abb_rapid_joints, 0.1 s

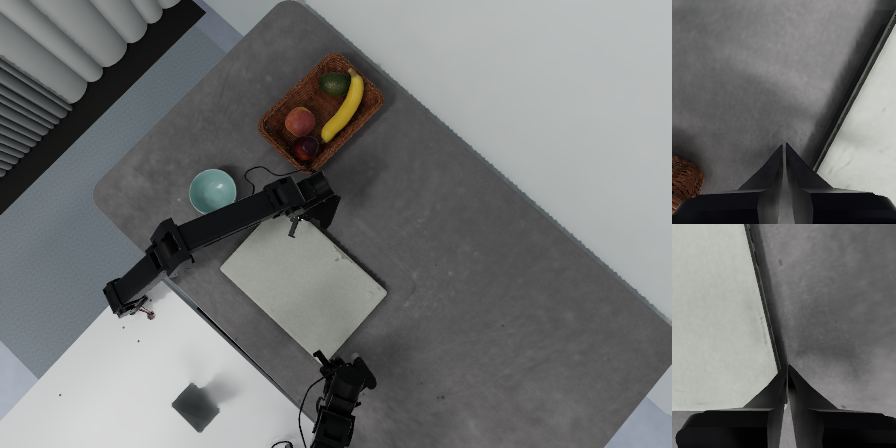R joints 22 72 33 -25 -7 40, 239 -187 34, 33 27 -91, -22 -91 -35, 0. L joints -21 138 121 -62 -2 50, 480 129 29, 17 -3 -98, -93 -34 -15, 0. Camera 382 -54 1199, 9 8 -99, 67 -75 0
T_ROB_R: MoveAbsJ [22.1,72.1,32.6,-25.3,-6.9,39.7], vmax, fine, tool0;
T_ROB_R: g_MoveTo 0.0;
T_ROB_L: MoveAbsJ [-21.1,137.7,121.2,-61.9,-1.9,50.1], vmax, fine, tool0;
T_ROB_L: g_MoveTo 0.0;

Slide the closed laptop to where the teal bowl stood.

T_ROB_R: MoveAbsJ [21.2,69.9,35.6,-30.7,-7.5,38.9], vmax, fine, tool0;
T_ROB_R: g_MoveTo 0.3;
T_ROB_L: MoveAbsJ [-21.0,138.2,125.8,-66.3,-2.4,50.1], vmax, fine, tool0;
